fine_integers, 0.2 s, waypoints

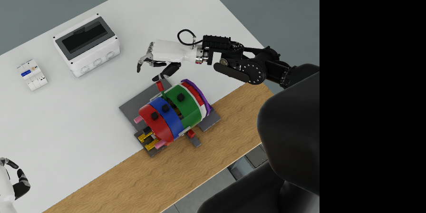R 512 -8 218, -37 82 -44, 52 57 64, 50, tips -114 107 152, -126 177 164, -106 114 121, -122 112 104, -143 110 95. L 415 407 290, 47 -64 -60, 87 24 42, 3, tips 48 122 185, 51 163 195, 52 125 145, 71 130 131, 93 133 126. Camera 27 244 1173, 36 -22 -91, -52 -85 0
51178,-843,21788,-4094,-22138,-11589,5001,-11393,10685,15235,-12572,17672,16377,-10630,11398,12107,-12195,11212,10406,-14329,10998,9525,41498,40727,29004,15186,16309,-2116,331,4845,12192,18537,5112,16275,19524,5238,12481,14473,7058,12958,13116,9268,13313,12570

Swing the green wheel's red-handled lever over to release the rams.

51342,-977,21286,-4114,-22180,-11604,5606,-11367,10760,15228,-12572,17664,16379,-10630,11398,12106,-12195,11212,10406,-14329,10998,9525,41505,40930,29004,15204,16351,-2089,227,4846,12175,18540,5113,16285,19526,5237,12481,14473,7058,12958,13116,9267,13313,12570
